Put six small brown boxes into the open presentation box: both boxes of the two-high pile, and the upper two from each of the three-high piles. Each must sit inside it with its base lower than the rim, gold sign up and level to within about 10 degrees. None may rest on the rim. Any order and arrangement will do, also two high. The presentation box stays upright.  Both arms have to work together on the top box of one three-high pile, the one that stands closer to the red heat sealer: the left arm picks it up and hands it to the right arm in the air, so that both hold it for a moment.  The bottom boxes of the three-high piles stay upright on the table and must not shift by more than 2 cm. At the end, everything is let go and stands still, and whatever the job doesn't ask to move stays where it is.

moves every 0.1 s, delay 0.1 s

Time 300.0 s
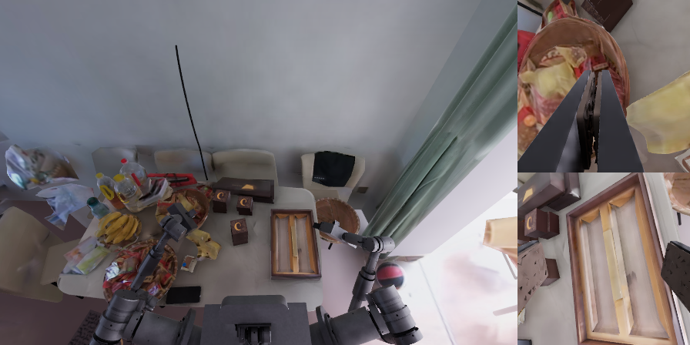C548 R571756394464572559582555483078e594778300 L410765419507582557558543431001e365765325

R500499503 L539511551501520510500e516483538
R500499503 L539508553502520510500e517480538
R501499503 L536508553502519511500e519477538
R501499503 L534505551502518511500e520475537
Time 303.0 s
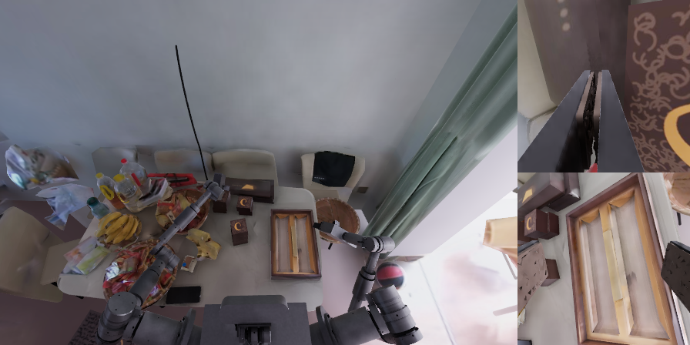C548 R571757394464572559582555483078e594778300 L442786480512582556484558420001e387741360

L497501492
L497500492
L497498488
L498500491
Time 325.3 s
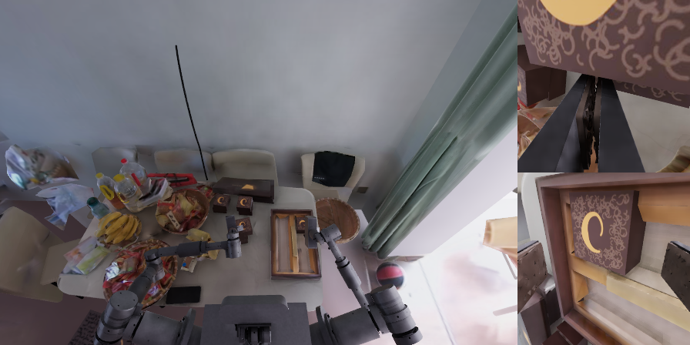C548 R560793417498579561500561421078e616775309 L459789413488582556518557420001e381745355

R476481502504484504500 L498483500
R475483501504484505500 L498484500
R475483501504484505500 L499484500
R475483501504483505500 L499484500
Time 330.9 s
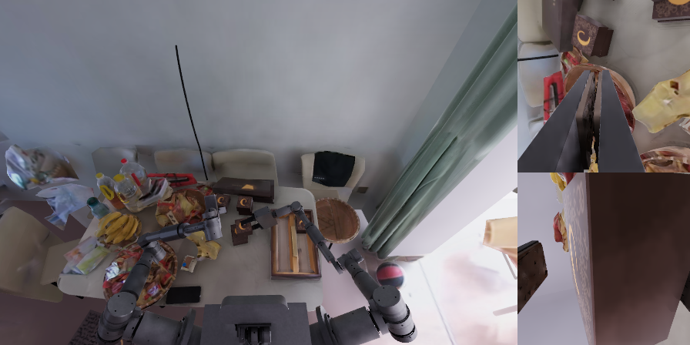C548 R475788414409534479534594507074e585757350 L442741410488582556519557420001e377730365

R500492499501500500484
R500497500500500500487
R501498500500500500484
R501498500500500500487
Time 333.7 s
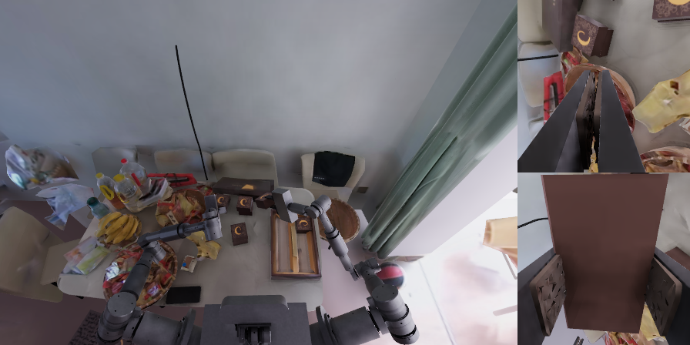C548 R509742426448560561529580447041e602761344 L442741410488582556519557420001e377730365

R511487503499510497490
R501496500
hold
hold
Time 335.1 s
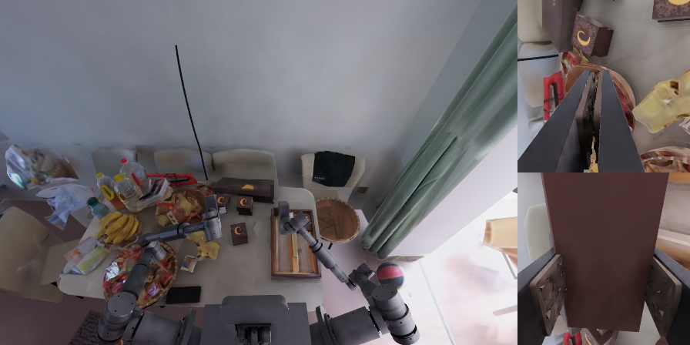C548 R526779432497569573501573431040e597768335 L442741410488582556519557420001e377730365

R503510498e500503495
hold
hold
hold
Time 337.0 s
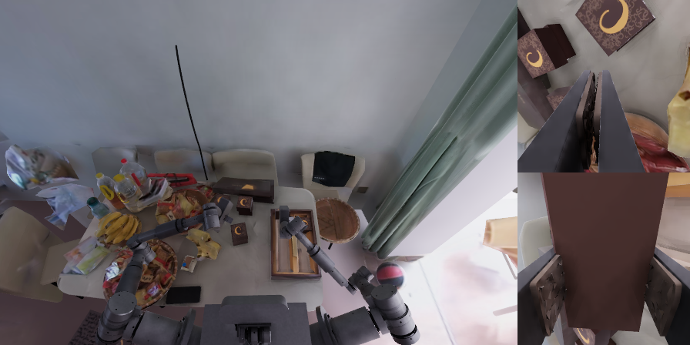C548 R528785431502568573499573432040e597770332 L454764411510594534452534420001e366728362

L511522499495521497500e486498496
L509521499496521496500e486498495
L509519499497520495500e486498495
L509517500497519494500e487497495
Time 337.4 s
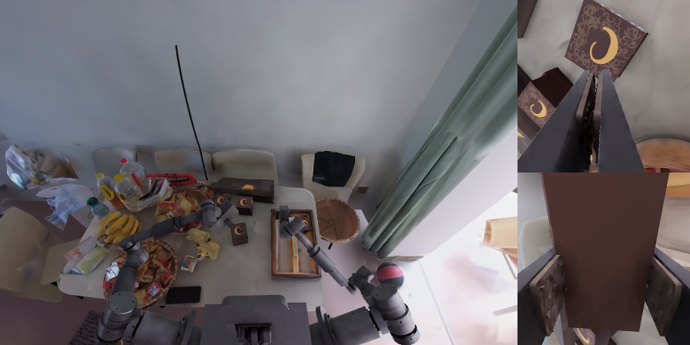C548 R528785431502568573499573432040e597770332 L459774410524595522429532438001e361727361

L507514503499517493500e487497495
L506512504501515493500e487497495
L505510505501514493500e488497495
L504508507502513492500e489497495
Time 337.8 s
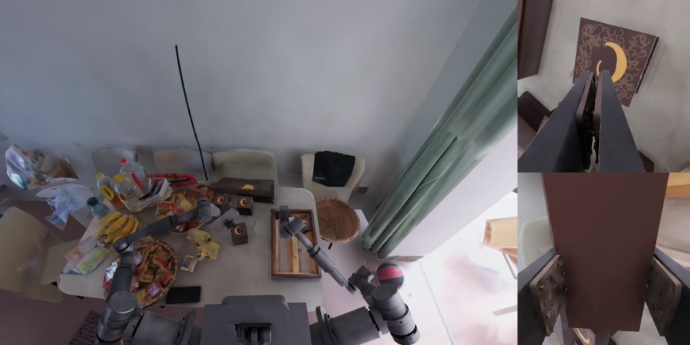C548 R528785431502568573499573432040e597770332 L463779411538592513418540458001e355726359

L503507507503511493500e489497495
L502505508503509494500e491498496
L501504508504508494500e492498496
L500503509504506494500e491498496
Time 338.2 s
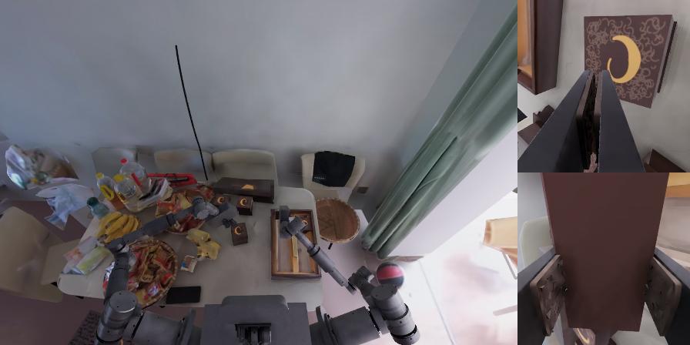C548 R528785431502568573499573432040e597770332 L464782415549586510417550475001e351725357

L499502508503505495500e493498497
L499501507503503497500e495498498
L499501505502502498500e497499498
L499501502e498500499
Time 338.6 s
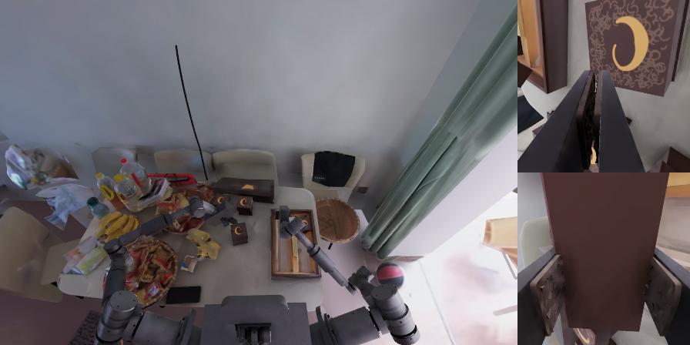C548 R528785431502568573499573432040e597770332 L464783418555583511419556483001e349724356

Le499500499
hold
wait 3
R500506500 L500503503
R500512500 L501505507
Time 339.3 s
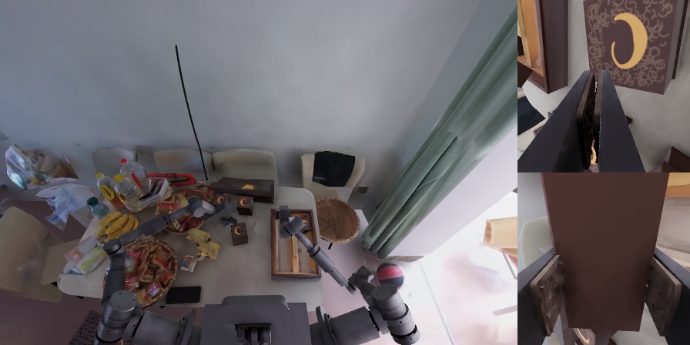C548 R528784431502568573499573432040e597770332 L464783418556582511419557484001e349724355

R501514499501500500490 L501506507500499499500
R501515499 L500507507
R500515500 L500507507
R500514500 L500506506500499500500
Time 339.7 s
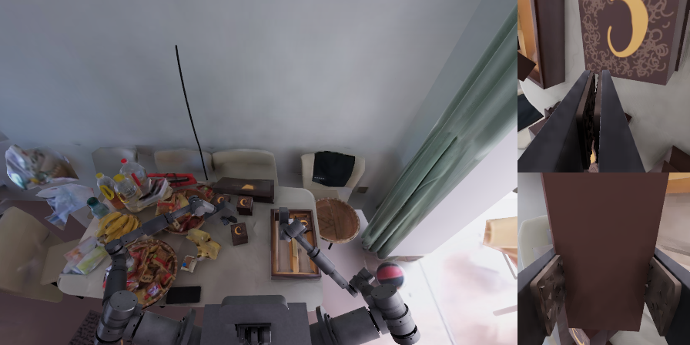C548 R528789432502567574499574433040e599771330 L463786422556582512420557483001e350725356

R500513499 L501506506
R500514499501500501490 L501507507500499500500
R500514500 L501506507
R501515500 L501506507500499500500
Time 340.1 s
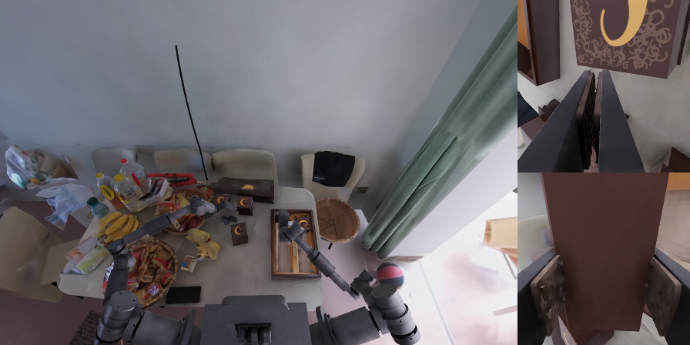C548 R528795432501567575498575433040e600772328 L463789424556582512420557482001e351726356

R500514500 L501506507
R500514499 L500506506
R500508500500500500539 L501509504
R500503500500500500539 L503513502
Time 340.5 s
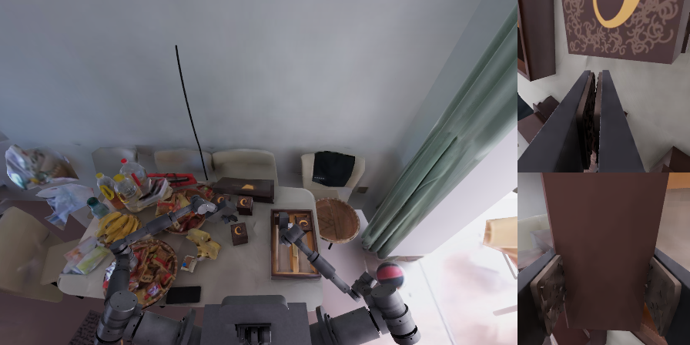C548 R528801432501567575498575433047e600773326 L463792427556582513420557481001e353727357

R500501500500500500524 L503514501
L503514500
R500501500 L502509500
R500504499 L502509501
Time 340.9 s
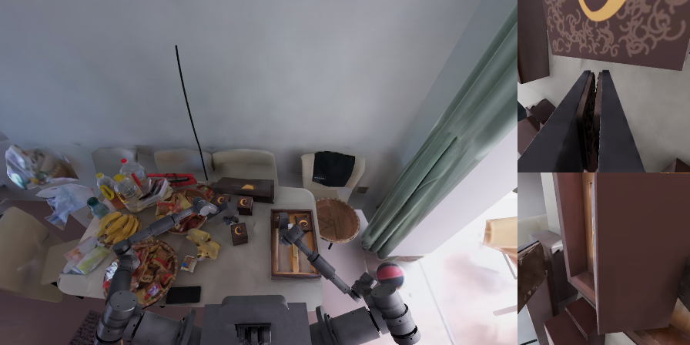C548 R528802432501567575498575433078e601773325 L465797428556582513420558481001e355729357

R500507497 L503512501
R500508496 L503513501
R500508496 L503513501
R500505497 L502509501
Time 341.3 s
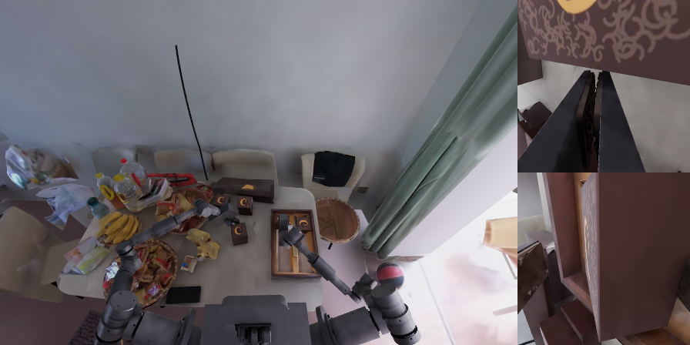C548 R528804431501566575498575434078e601773324 L466802429556582513420558481001e357731356

R500505494 L502503495
R499506490 L503500490
R500507489 L501501491
R500500489498500500500 L501501492
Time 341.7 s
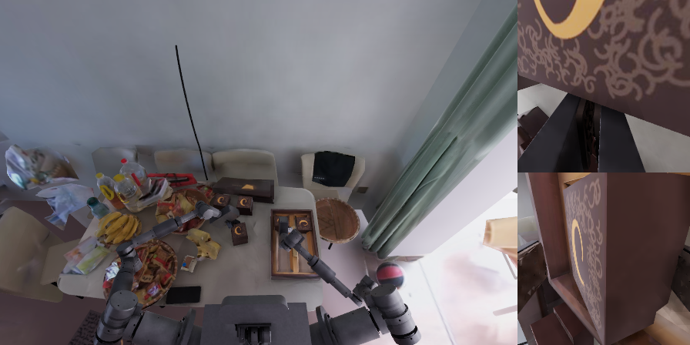C548 R528807428501567575498575433078e601774322 L467803426556582513420558481001e357732356

R500495489497500500500 L502500492
R499493488496500500500 L502500492
R499494491497500500500 L501500494
R499492494498499500500 L500501495
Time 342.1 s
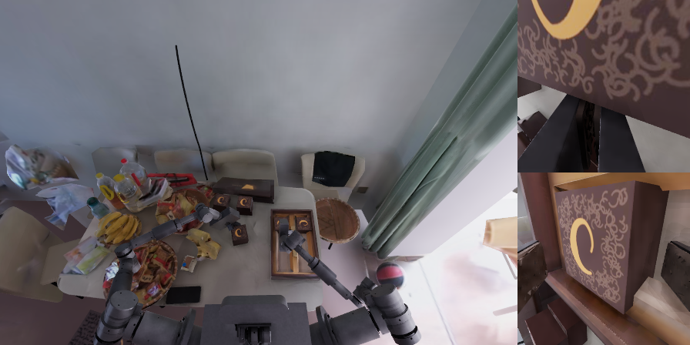C548 R528806423502570572498572430078e601774321 L467803423556582513420558481001e356732355

R500489494497499500500 L501500495
R500487495497500501500 L501500496
R499487495497500501500 L501500496
R499487495497500500500 L501501495
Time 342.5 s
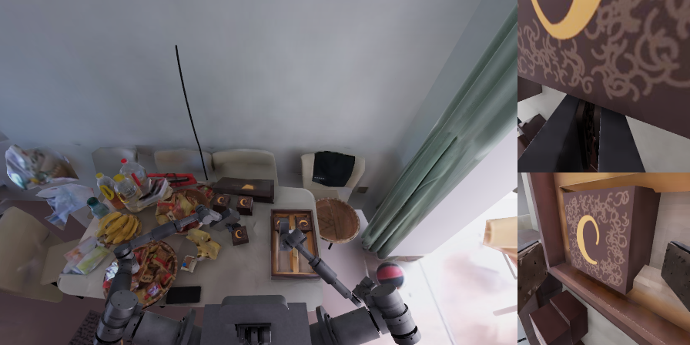C548 R528801420501573568498568427078e600774322 L468803421556582513420558481001e355733354

R499487495497500500500 L501500495
R499492496 L500500497
R500498499 L499497503
L498494507
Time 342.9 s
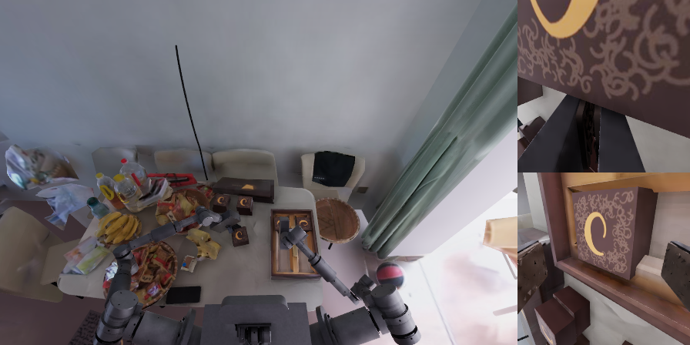C548 R528797418501575566498566425078e599773324 L468803420556582513420558481001e354732354

R494486498501499500500 L498477508
R488471495503498500500 L499459509
R478470491506496501500 L496458520
R471474488507494502500 L494464531
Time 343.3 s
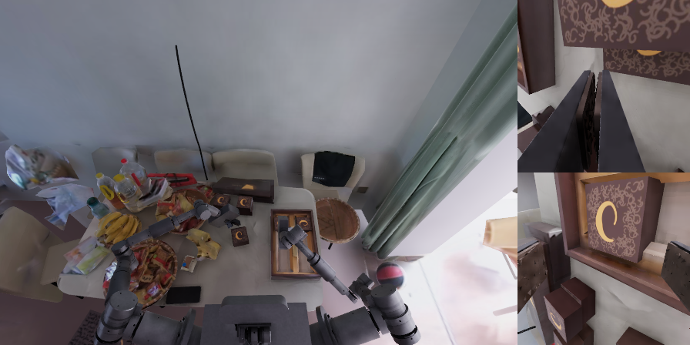C548 R524789417499573568499568427078e597773325 L467792424556582512421558481001e354728357

R469475488508494502500 L493468535
R469474488508494502500 L494468535
R482486493504496501500 L497481521
R495497498 L501494505
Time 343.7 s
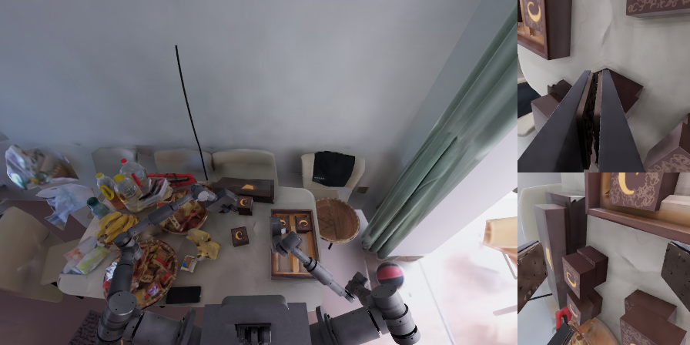C548 R512779412491565575503576435078e594773325 L463779438556582513421558481001e358721362

hold
hold
hold
R494505499503500500500e501502496
R478516494509499501500e501505489
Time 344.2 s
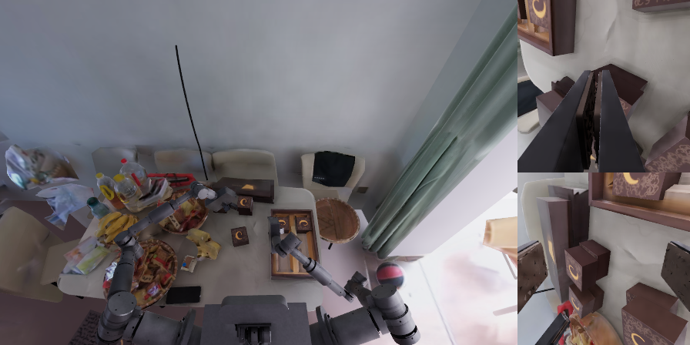C548 R510778411490564576503577436078e593773325 L464778438556582513421558481001e358720363

R457527483515495502500e501508482
R439533467518489502500e501509477
R432532454518484503500e500508477
R436527447515482504500e501507480
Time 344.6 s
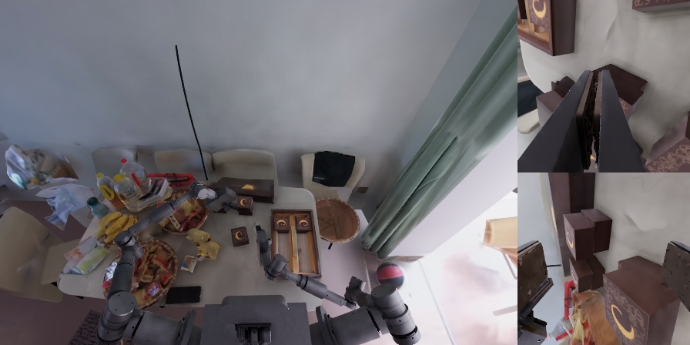C548 R490789402479544587505589455078e594776318 L464778438556582513421558481001e358720363

R458518461509487503500e501504487
R484507483503494501500e501501495
R497501497
hold
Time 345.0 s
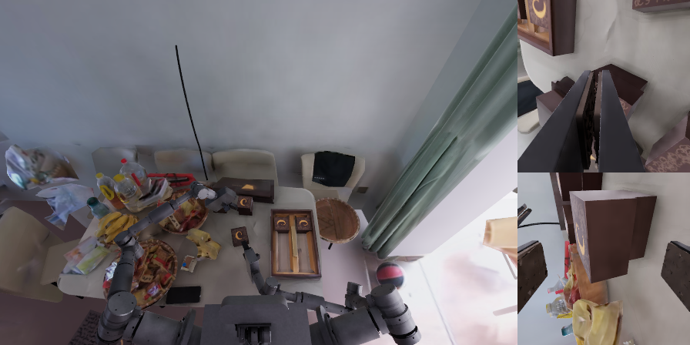C548 R476796388464534587507594466078e594778313 L464778438556582513421558481001e358720363

hold
hold
R498502505
R496504510
R496504512e490504483
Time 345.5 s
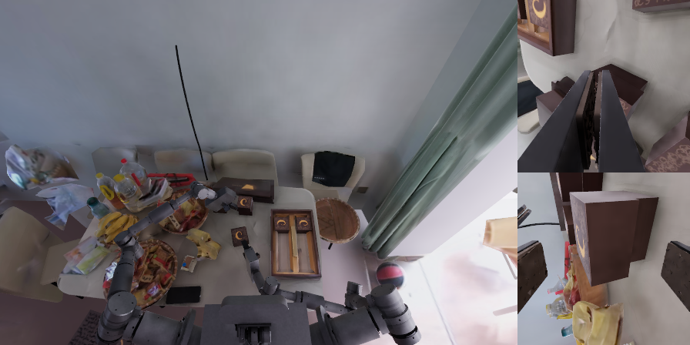C548 R476797390464534587508594466078e593778312 L464778438556582513421558481001e358720363

R496504513e489505476
R497502507
R497504507
R496504511e489502485
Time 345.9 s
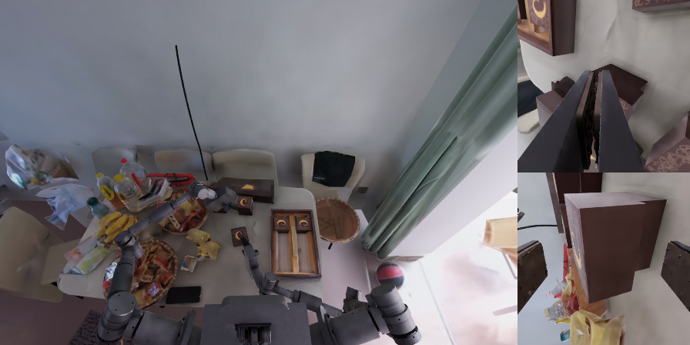C548 R474798394464534587507594466078e590779308 L464778438556582513421558481001e358720363

R495504512e486502480
R496504512
R497504507
R497502508e490500488
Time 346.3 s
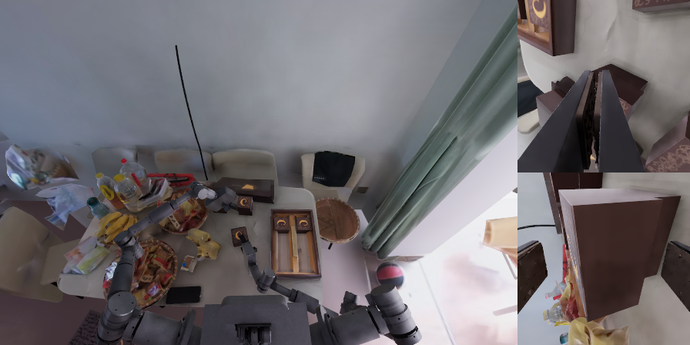C548 R472800399464534587507594466078e586779304 L464778438556582513421558481001e358720363

R496504511e486500485
R494504511
R494504511
R497502507
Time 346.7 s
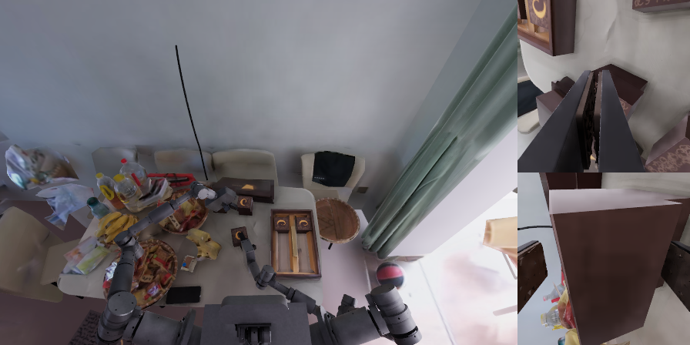C548 R470802403464534587507594466078e582779301 L464778438556582513421558481001e358720363

R499494502e494500489
R500489500e494500486
R501487500500500500488
R500486500500500500488
